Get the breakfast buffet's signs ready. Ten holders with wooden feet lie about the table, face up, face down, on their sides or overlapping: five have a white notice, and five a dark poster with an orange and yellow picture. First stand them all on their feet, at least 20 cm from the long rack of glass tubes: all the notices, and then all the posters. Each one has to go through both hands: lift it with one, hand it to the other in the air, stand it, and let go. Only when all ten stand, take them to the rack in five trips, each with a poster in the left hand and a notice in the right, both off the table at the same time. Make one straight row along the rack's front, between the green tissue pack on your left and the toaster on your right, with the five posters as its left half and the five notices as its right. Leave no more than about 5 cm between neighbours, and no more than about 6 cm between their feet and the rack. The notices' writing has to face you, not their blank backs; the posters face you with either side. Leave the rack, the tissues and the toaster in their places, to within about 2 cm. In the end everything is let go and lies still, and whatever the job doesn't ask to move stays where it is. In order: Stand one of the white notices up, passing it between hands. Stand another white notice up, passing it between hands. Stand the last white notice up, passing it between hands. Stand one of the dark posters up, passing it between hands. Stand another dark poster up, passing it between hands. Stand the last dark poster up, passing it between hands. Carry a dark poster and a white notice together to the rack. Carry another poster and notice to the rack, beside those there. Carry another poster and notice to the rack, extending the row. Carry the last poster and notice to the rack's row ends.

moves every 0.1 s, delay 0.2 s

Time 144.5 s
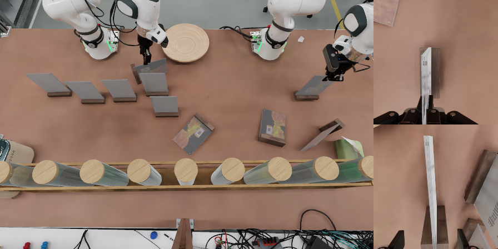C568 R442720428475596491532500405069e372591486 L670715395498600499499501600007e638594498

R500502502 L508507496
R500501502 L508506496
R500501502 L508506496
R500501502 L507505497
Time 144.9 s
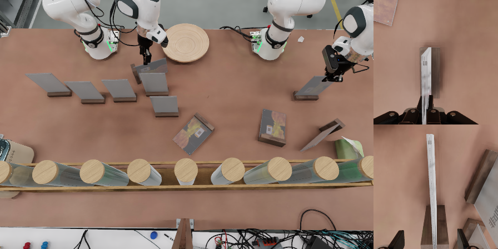C568 R441720428474596490533500406069e373591486 L670716395498600500499500600007e638593496

L506504498
L504502499
L503499499
L502497498
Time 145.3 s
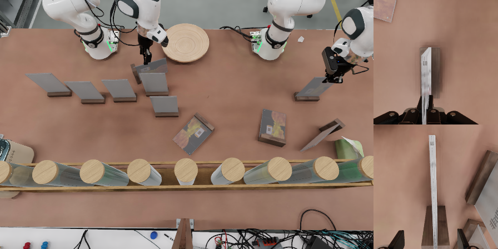C568 R441721429474596490534499406069e373591487 L671718394500600500499500600007e638593494

L501496498
L501497499
hold
hold
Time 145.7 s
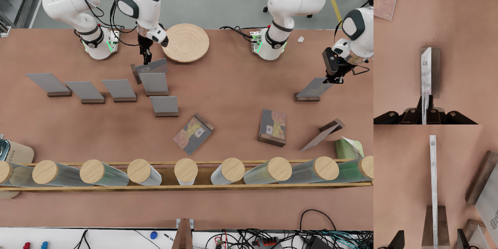C568 R441721429474596490535499406069e373591487 L672718394500600500499500600007e638592493

L498500502
L498500502
L498500502
L498500502
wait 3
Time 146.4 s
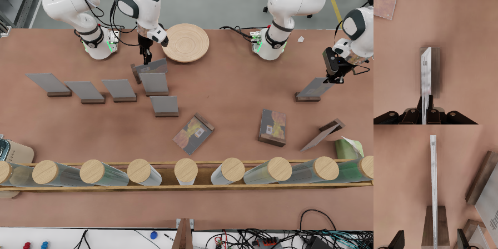C568 R441721429474596490535500406069e373591487 L672718394500600500499500600007e638592493

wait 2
R496513495 L499499500500500500529
R491527491500501500500 L499499500500499500529
R491528491 L499499500500499500529
R489538493 L500500500500500500517
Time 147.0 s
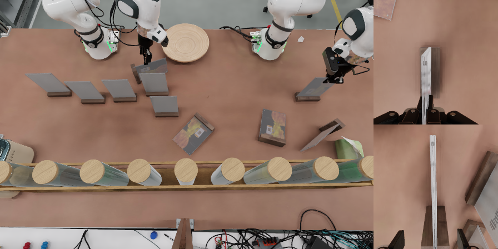C568 R441721428475596489535499406069e373591486 L672718394500600500499500600013e638592493

R492545497503502501500 L500500501500500501505
R496538500503503501500 L500485501
R501529504503504500500 L500470501
R505518505503504500500 L500456500
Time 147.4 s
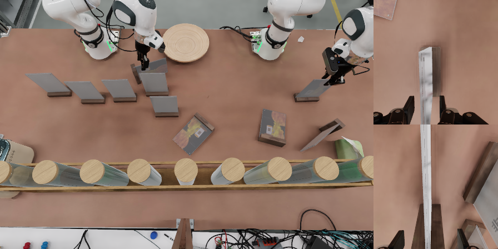C568 R437729425475596487537497407069e375590483 L672717394501600500499500600036e638593494

R506509504501503500500 L498460499
R506506503500503500460 L497473499
R506505503500503500460 L496489500
R505505503501503500460 L495499500
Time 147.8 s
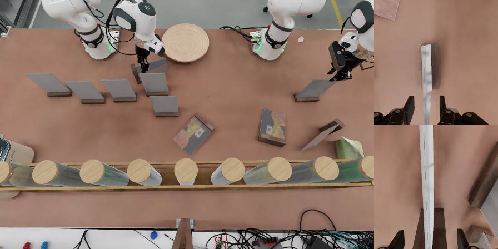C568 R436734425475596490536499407069e377590478 L673707394501600501499499600036e638594499

R504504502501502500460 L495504500
R503503500502501500466 L495504499
R503502500501501500472 L495504499
R501501500501500500486 L495504499
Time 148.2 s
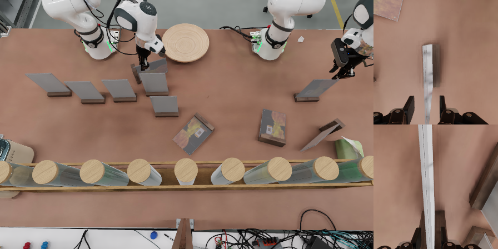C568 R437735426474596490534499406021e378590477 L673704394501600500499500600036e637595502

R500500501500500500493 L496504499
R499501501500500501493 L496503498
R499501501500500501493 L498502498
R499500501 L499502498
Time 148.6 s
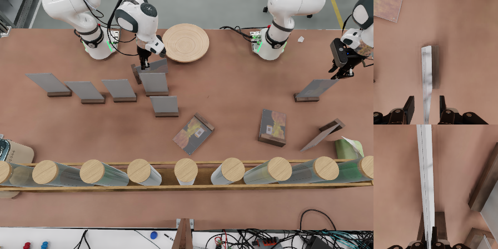C568 R438735426475596491534500406007e378590475 L672705395501600500499500600036e637595502

R498501502 L501501498
R498501502 L501501498
R498501502 L502501498
R500484502 L499482498500501501526
